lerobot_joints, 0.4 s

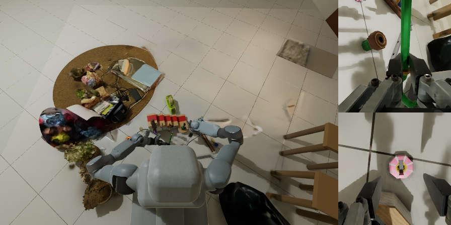R joints -2 54 -82 74 -135 42 19, 405 -221 40, -1 1 -100, -94 34 1, 55. L joints 50 -41 27 -90 -65 30 40, 267 5 194, -6 -91 -42, -49 -34 80, 10. Camera 27 25 1453, 41 -1 -91, 0 -100 2
{"right_j1.pos": -2.3, "right_j2.pos": 53.7, "right_j3.pos": -82.3, "right_j4.pos": 74.3, "right_j5.pos": -135.1, "right_j6.pos": 42.4, "right_j7.pos": 19.0, "right_grip.pos": 54, "left_j1.pos": 50.0, "left_j2.pos": -41.1, "left_j3.pos": 26.6, "left_j4.pos": -89.7, "left_j5.pos": -65.5, "left_j6.pos": 30.4, "left_j7.pos": 39.6, "left_grip.pos": 10}

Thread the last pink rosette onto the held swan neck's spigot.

{"right_j1.pos": -2.1, "right_j2.pos": 57.2, "right_j3.pos": -87.7, "right_j4.pos": 69.3, "right_j5.pos": -130.5, "right_j6.pos": 38.3, "right_j7.pos": 16.7, "right_grip.pos": 55, "left_j1.pos": 50.0, "left_j2.pos": -41.1, "left_j3.pos": 26.6, "left_j4.pos": -89.7, "left_j5.pos": -65.5, "left_j6.pos": 30.4, "left_j7.pos": 39.6, "left_grip.pos": 0}
